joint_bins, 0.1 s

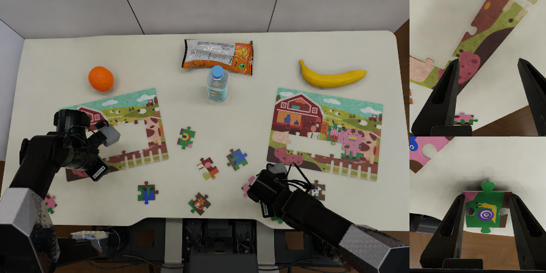R joints 53 96 -55 51 1 46, 116 -160 19, -1 -1 -100, 16 -99 1, 44. L joints -1 98 -69 62 0 44, 223 329 66, 0 0 -100, -69 -72 1, 59. Camera 147 -2 849, 19 5 -98, 1 -100 -5

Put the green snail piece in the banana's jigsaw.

128 128 128 128 128 170 99 128 128 128 128 128 128 153
